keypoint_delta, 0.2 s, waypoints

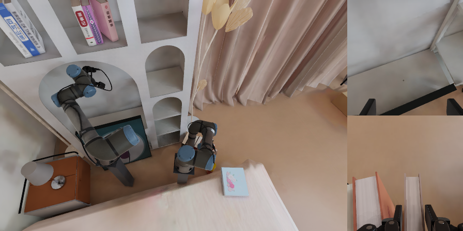R 458 1895 821, 59 79 18, 28 0 -96, 32. L -560 926 903, 3 89 46, 100 0 -7, 88. Camera 2142, 0 82 57, 100 0 0

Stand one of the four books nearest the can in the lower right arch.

R501503500501500496499500505
